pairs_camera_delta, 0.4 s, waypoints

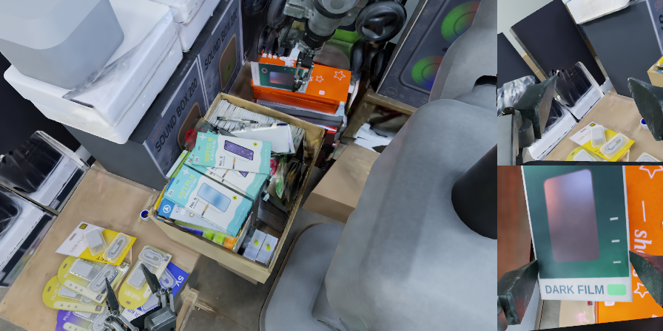R 131 -242 879, -16 37 92, 18 -90 39, 81. L -224 202 578, -55 -71 43, 74 -18 65, 64. Camera 955, 0 -44 -90

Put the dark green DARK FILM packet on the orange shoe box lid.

R: position x=+23 y=-40 z=+59 rotation rx=-1.7 ry=+2.6 rz=+4.2 grip=-10 | L: position x=+18 y=-17 z=+17 rotation rx=-3.8 ry=-6.3 rz=+10.3 grip=-10
